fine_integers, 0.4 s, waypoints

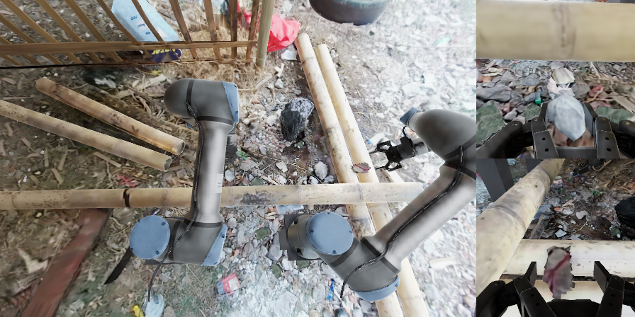R 346 -662 197, -13 80 -59, 99 16 0, 77. L 333 39 78, -86 1 -51, 1 100 0, 48. Camera -41 9 1272, 36 -1 -93, -3 -100 0
34596,-66247,19709,-14977,-17597,-7592,7700,33264,3926,7850,-85,-21032,-22,4828

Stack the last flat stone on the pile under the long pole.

33881,-66656,16164,-15229,-17424,-7723,7685,33254,3927,7857,-85,-21032,-25,747
